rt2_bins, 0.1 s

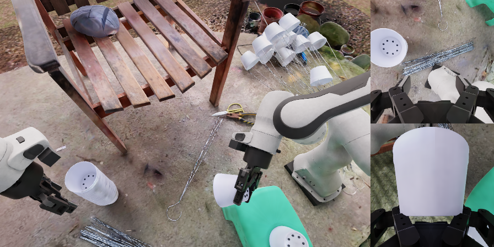R 23 -37 331, -58 67 -46, -8 -61 -79, 62. L 222 386 441, -24 -13 -96, -87 -42 27, 73. Camera 18 156 969, 42 -22 -88, -45 -89 0

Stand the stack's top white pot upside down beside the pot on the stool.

0 124 123 126 116 135 127 69 128 128 128 128 128 128 36
